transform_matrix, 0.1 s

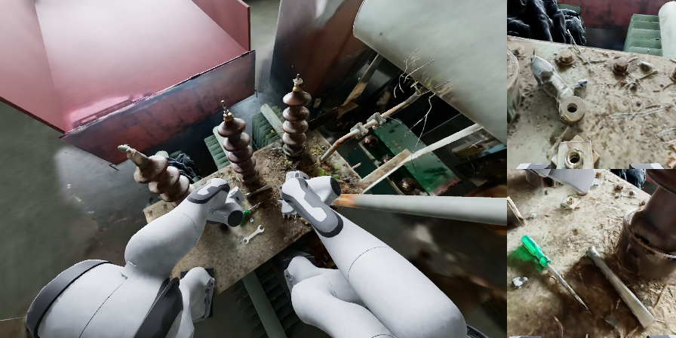R 379 -195 213, 16 52 -84, 96 -29 0, 52. L 409 118 106, 50 33 -80, 58 -82 3, 40. Camera 209 -42 962, 39 -3 -92, -9 -100 0
right matrix: 0.244 0.957 0.157 0.379 0.805 -0.290 0.518 -0.195 0.542 0.000 -0.841 0.213; gripper: 0.052
left matrix: 0.646 0.578 0.499 0.409 0.476 -0.816 0.328 0.118 0.597 0.025 -0.802 0.106; gripper: 0.040

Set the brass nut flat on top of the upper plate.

right matrix: 0.244 0.957 0.158 0.379 0.804 -0.290 0.518 -0.195 0.542 0.000 -0.840 0.213; gripper: 0.053
left matrix: 0.655 0.579 0.485 0.393 0.462 -0.815 0.350 0.123 0.598 -0.005 -0.801 0.114
